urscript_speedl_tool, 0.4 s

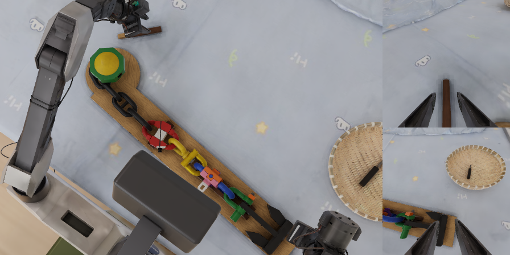R 276 998 -55, 16 94 30, 88 1 -47, 27. L -131 1127 515, 49 87 10, 19 1 -98, 37. Camera 1190, 0 98 18, 100 0 0

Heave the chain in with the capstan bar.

speedl(in_tool([0.000, 0.000, 0.000, 0.00, 0.00, 0.00]), a=5) # right
rq_move(182) # right
speedl(in_tool([-0.013, -0.007, 0.085, 0.00, 0.02, -0.02]), a=5) # left
rq_move(153) # left
